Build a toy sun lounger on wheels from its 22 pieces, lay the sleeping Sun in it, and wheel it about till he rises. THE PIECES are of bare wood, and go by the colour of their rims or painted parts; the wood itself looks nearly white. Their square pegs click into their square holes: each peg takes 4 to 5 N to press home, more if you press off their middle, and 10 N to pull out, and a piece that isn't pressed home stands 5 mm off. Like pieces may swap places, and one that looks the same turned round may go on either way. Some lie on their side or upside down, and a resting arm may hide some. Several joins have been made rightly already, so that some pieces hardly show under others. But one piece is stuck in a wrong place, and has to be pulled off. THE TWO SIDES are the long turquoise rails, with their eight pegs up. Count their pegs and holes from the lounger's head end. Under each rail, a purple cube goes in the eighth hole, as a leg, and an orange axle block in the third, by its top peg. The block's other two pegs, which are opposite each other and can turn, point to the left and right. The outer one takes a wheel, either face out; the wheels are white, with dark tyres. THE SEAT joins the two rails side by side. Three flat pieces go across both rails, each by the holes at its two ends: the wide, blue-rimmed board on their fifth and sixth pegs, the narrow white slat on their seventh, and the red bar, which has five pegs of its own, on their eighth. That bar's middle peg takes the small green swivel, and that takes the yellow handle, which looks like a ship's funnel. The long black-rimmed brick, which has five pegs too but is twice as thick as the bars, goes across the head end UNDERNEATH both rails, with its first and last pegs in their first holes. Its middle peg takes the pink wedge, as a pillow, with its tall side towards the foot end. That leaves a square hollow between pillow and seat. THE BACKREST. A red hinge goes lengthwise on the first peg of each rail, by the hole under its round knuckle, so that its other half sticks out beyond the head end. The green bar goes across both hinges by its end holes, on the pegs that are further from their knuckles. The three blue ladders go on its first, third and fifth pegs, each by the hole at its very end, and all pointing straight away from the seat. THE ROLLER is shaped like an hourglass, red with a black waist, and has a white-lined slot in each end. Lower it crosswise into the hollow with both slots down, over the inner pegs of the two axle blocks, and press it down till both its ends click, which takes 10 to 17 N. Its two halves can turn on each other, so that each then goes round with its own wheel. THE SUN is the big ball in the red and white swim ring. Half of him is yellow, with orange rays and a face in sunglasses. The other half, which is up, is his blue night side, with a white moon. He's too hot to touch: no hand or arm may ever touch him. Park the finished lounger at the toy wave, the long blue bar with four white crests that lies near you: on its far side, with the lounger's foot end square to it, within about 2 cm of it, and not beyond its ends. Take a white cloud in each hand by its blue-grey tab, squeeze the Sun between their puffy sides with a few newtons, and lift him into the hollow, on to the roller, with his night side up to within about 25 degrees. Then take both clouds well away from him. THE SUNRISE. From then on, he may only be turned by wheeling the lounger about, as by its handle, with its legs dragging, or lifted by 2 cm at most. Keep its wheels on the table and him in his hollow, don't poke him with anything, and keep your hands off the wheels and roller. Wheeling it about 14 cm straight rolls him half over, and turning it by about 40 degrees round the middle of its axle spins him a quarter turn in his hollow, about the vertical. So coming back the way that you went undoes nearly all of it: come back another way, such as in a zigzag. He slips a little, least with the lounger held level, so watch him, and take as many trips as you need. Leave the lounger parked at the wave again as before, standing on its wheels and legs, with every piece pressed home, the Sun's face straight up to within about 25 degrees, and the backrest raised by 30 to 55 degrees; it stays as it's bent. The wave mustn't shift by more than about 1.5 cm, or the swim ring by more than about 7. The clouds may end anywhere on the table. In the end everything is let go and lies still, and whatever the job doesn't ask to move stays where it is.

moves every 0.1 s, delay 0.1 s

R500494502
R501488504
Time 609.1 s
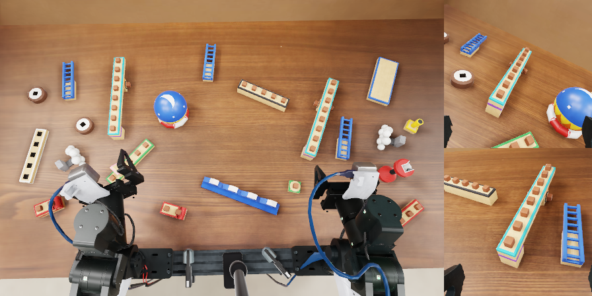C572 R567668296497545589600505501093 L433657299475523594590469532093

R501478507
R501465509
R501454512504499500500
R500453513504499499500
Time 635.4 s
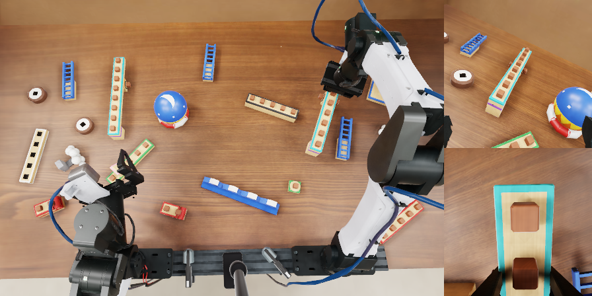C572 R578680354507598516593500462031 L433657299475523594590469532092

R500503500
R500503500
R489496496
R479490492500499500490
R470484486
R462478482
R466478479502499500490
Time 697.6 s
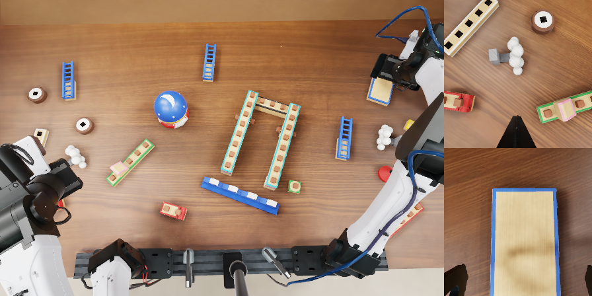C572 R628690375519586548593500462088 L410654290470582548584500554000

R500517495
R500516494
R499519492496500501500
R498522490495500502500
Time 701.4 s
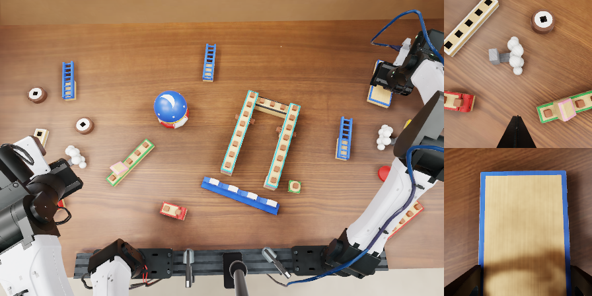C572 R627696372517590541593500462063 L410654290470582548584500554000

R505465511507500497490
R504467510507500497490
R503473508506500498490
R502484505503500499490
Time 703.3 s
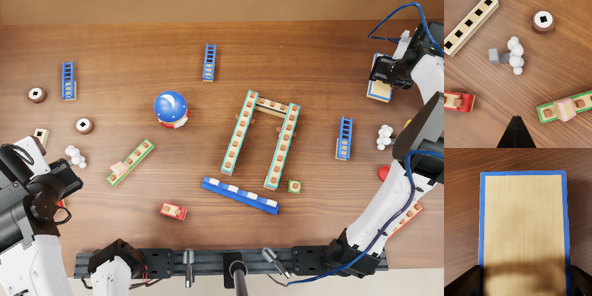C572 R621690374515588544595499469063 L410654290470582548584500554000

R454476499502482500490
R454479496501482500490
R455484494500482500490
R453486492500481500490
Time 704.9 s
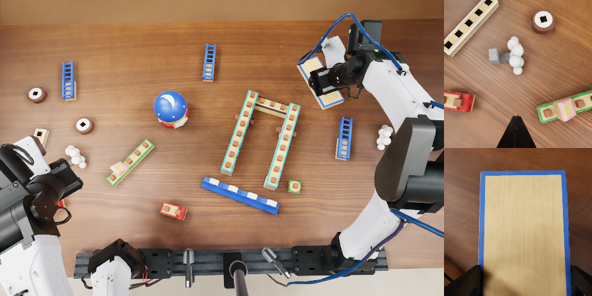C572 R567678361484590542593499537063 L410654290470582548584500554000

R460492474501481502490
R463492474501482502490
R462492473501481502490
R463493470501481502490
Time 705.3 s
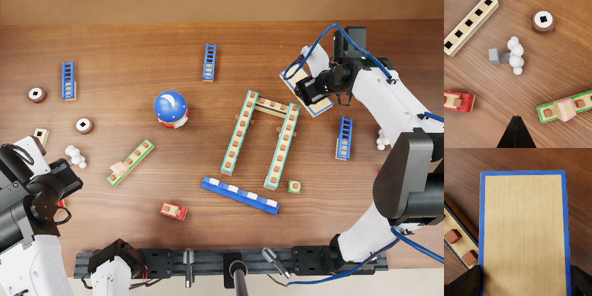C572 R555675353476589538584499555063 L410654290470582548584500554000

R465494471501482502490
R466495469501481503490
R466495467501481503490
R469496468500482503490
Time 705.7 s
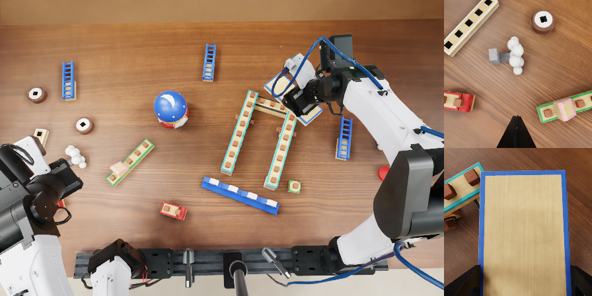C572 R546674345470589534575499567063 L410654290470582548584500554000

R468496466500481503490
R469496465501480503490
R472497466500482503490
R472497465501482503490
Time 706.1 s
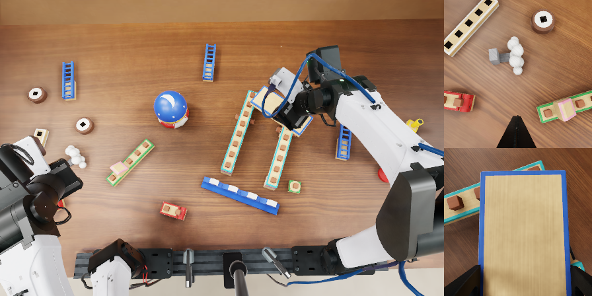C572 R537673336464589529562500579063 L410654290470582548584500554000

R474498465501482503490
R476499466500483503490
R483499476500487503490
R487501479500489503490
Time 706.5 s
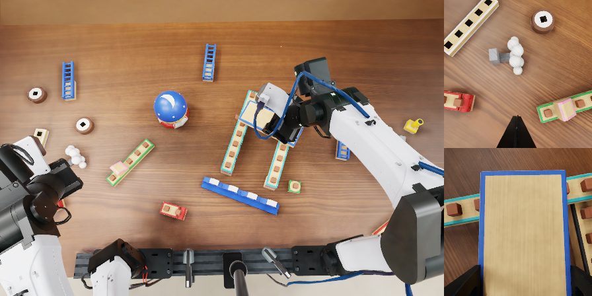C572 R530673327459588523548499588063 L410654290470582548584500554000

R488503479499490503490
R487503479499490503490
R488501481500491503490
R490501483500492503490
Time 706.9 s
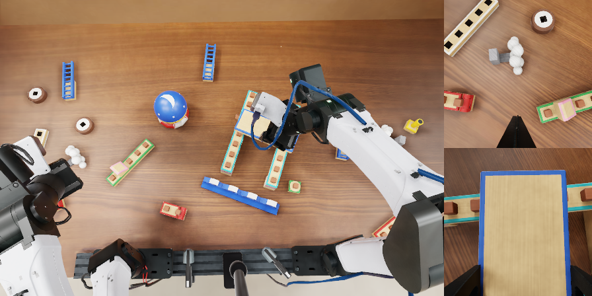C572 R527673322457588520541499591063 L410654290470582548584500554000

R492500487500494503490
R492502489500495503490
R492504489499495503490
R492505489499495503490
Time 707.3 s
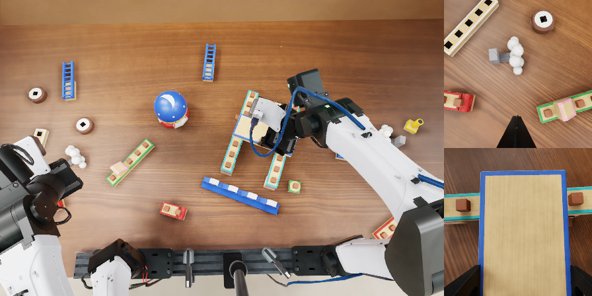C572 R526674319456588518537500593063 L410654290470582548584500554000

R492506490500495503490
R493504491500496503490
R494502492500496503490
R495499494500497503490
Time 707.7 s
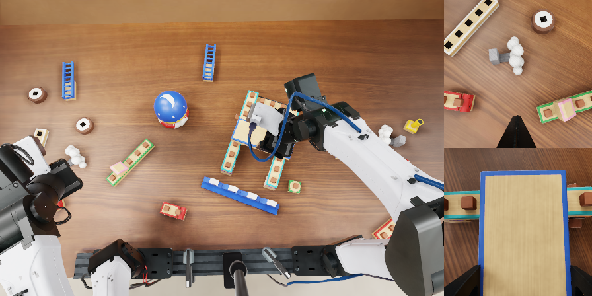C572 R525676317456588517535500594063 L410654290470582548584500554000

R495499495500497503490
R495499495500497503490
R495499495500497503490
R496499496500498503490
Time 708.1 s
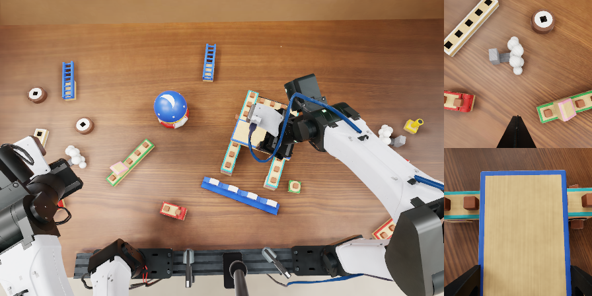C572 R525676317455588517534500594063 L410654290470582548584500554000

R497499497
R498500498
hold
hold
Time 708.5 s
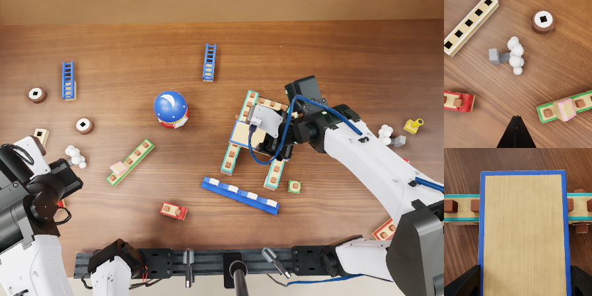C572 R524676316453587516533501594063 L410654290470582548584500554000

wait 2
R501505500
R500509500
R501509500
R501510499
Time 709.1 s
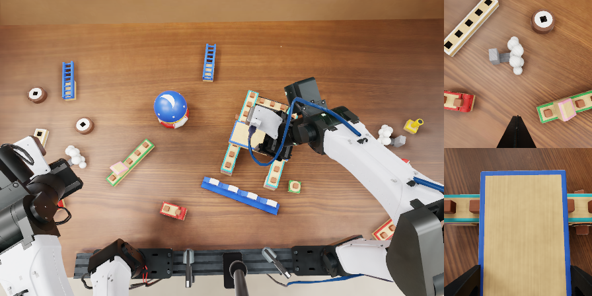C572 R524677316452586517533500594063 L410654290470582548584500553000

R501511499
R501513499
R501513499
R501513499
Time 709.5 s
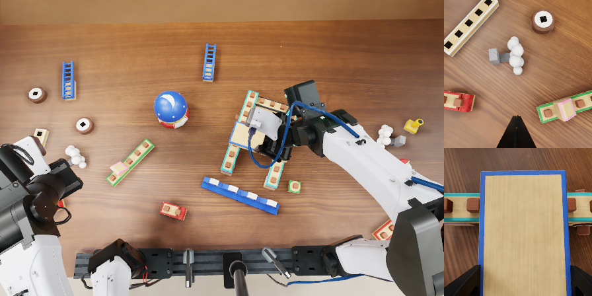C572 R524678316452586518533499594063 L410654290470582548584500553000

R501515498498500499490
R501514498
R501512497497500499490
R501510498497500499490
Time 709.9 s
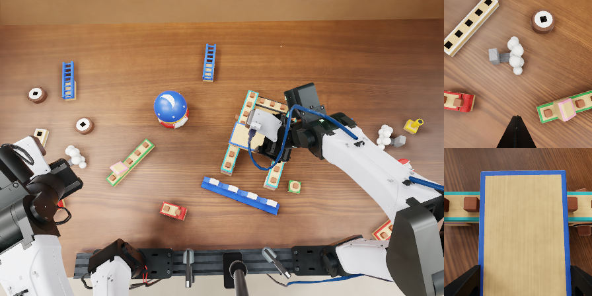C572 R524680316451585519533498594063 L410654290470582548584500553000

R500509499497500499490
R500509499497500499490
R501509499497500499490
R501507499
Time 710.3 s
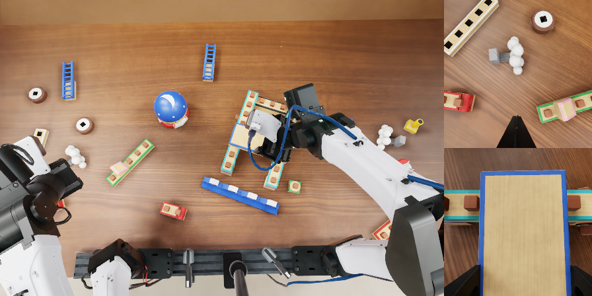C572 R524681316452586518533499594063 L410654290470582548584500553000

R500504500
hold
hold
hold
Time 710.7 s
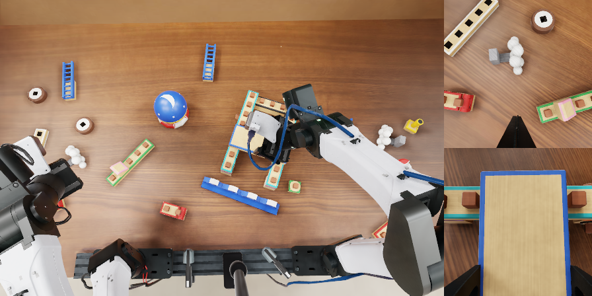C572 R524682316452586517533500594063 L410654290470582548584500553000

hold
R501501501
R503503502499501500490
R503504501
R502504500499500499490
R502504499
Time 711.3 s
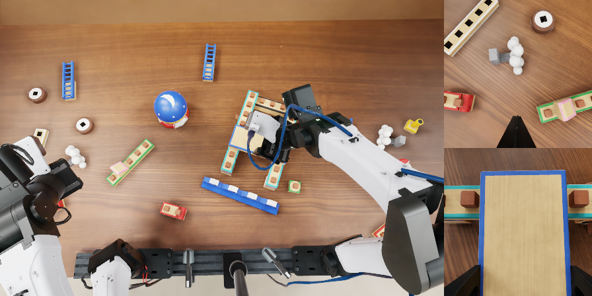C572 R524683316452586516533501595063 L410654290470582548584500553000

R502505499498500499490
R503505499
R503505499
R502505499
R502505499
R502504499
R502504499
R502503499
hold
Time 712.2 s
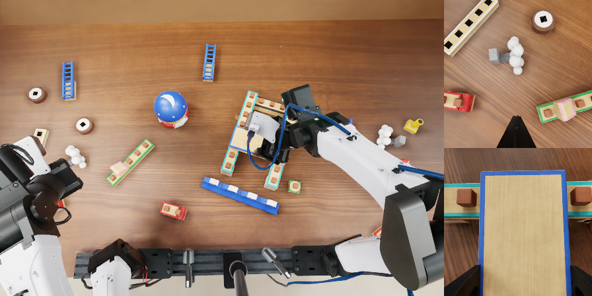C572 R524684316452587515532502595063 L410654290470582548584500553000

hold
R499503500502500500490
R498506500
R501514496500500499490
R505521494498501497490
R507528491497501496490
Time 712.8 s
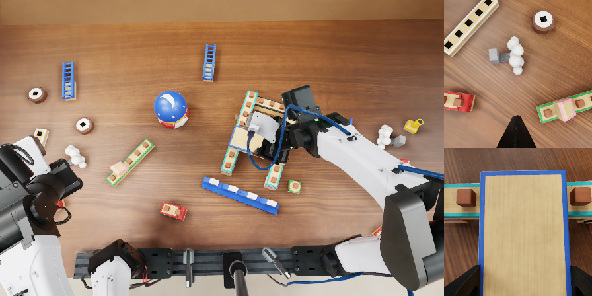C572 R524684316451586516532501595063 L410654290470582548584500553000

R510535488495502494490
R512540486493502492490
R514544482491502490490
R514542483491502490490
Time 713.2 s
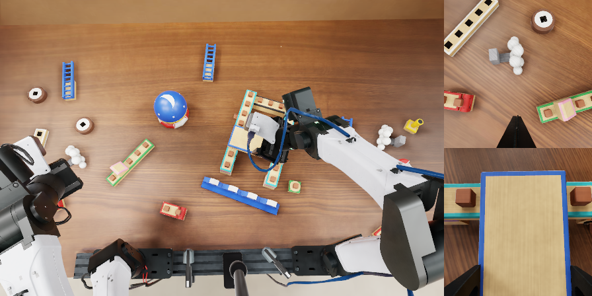C572 R523685316449585517532500595063 L410654290470582548584500553000

R514541483491502490490
R500500500500500500490
R500500500
R500502500
R500503500
R501502501500500500518
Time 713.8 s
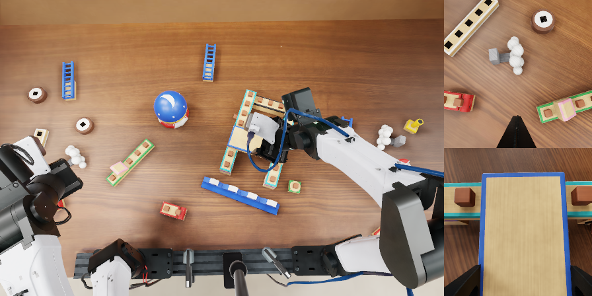C572 R523685317449584517532500595063 L410654290470582548584500553000

R501502500500500500518
R500503499499500499515
hold
R500497502
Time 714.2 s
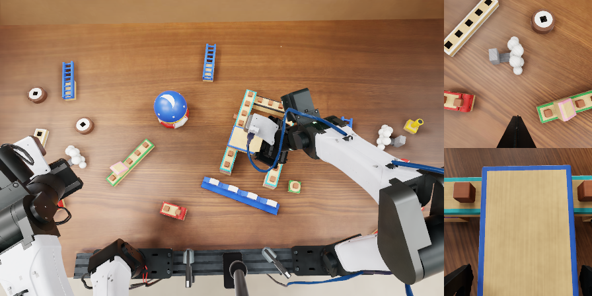C572 R523687316450585515531502595080 L410654290470582548584500553000

R500497502
R500497502
R500497502
R500497502
R500497502
R500497502
R500497502
R499497502
R499497502
R499497502
R499497502
R499497501
R499497501
R499497501
R499498501
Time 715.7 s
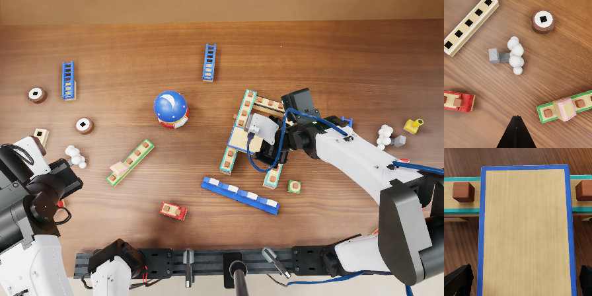C572 R523687316450585516532501595080 L410654290470582548584500553000

hold
hold
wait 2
R503495499 L494501507498504500540
R505489499 L488501514496507500540
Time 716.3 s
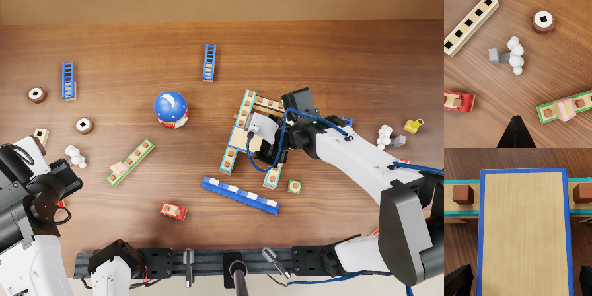C572 R523686316450585516532501595080 L410654290470582548584500553009

R507481500 L479502523495513500538
R507476501502500501500 L474500531496517500516
R507479502 L478498528498517501508
R511482504502503500500 L478499528499518501500
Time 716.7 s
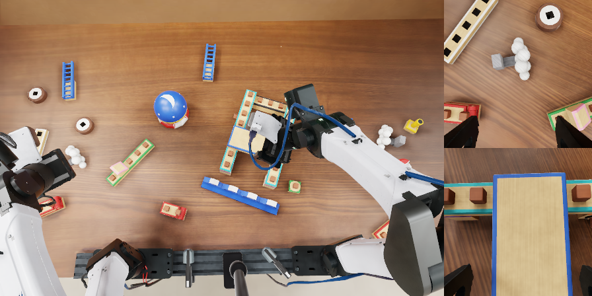C572 R524680315450586515533502594080 L403658295476587542588502547055

R515485504501505500500 L475502529500519501500
R517486505501506500500 L473504529500518501500
R521488507501509499500 L474508526501518500500
R524490507501512499500 L472510526502518500500
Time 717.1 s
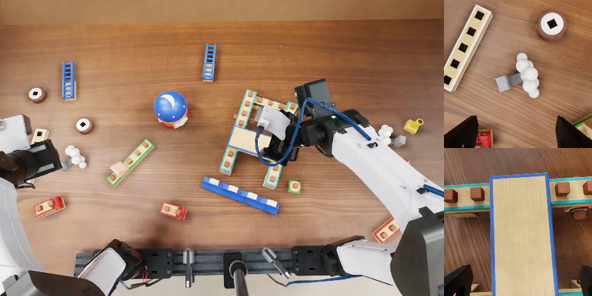C572 R528675315451585518537501593080 L394662302483589541594503533055

R525493506500514499500 L472510524502517500500
R527494505499516499500 L473513523503517500500
R530496502498517498500 L471515522504517500500
R530499501497517498500 L473515520504516500500
